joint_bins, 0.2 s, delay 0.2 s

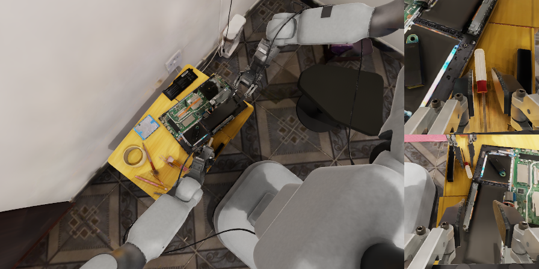R joints 21 19 -89 84 50 21 -59, 379 -233 143, -4 76 -64, 100 5 0, 35. L joints -15 -58 105 -103 -70 -1 -11, 345 -49 14, 20 -64 -74, -95 -31 1, 21. Camera 287 71 965, 12 -14 -98, -76 -65 0

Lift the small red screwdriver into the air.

128 128 128 128 128 128 128 87 129 128 127 128 129 128 128 0
